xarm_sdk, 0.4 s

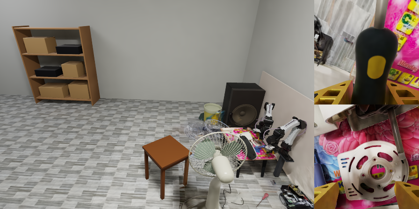R 197 42 387, 28 -9 -96, -15 -99 5, 60. L 182 289 385, 1 -4 -100, 44 -90 4, 33. Camera 1353 1783 1640, 0 -90 -43, -100 0 0
right.set_servo_cartesian([197.4, 41.9, 386.7, 177.0, -16.7, -7.8])
right.set_gripper_position(544)
left.set_servo_cartesian([182.0, 288.9, 385.5, 177.7, 0.3, 26.4])
left.set_gripper_position(298)

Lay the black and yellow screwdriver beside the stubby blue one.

right.set_servo_cartesian([194.5, -15.8, 402.0, 182.1, -14.4, -17.7])
right.set_gripper_position(557)
left.set_servo_cartesian([179.3, 247.4, 371.0, 178.4, -1.0, 16.7])
left.set_gripper_position(0)
